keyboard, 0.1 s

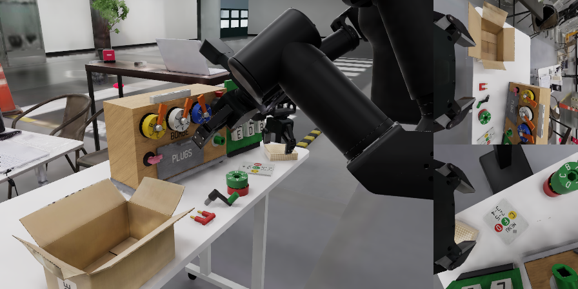R 210 443 1177, -4 100 0, -54 -2 84, 104. L -14 235 693, -54 77 34, 53 0 85, 107. Camera 500, 0 33 94, 100 0 0

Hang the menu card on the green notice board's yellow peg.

R> a1 s4 e4
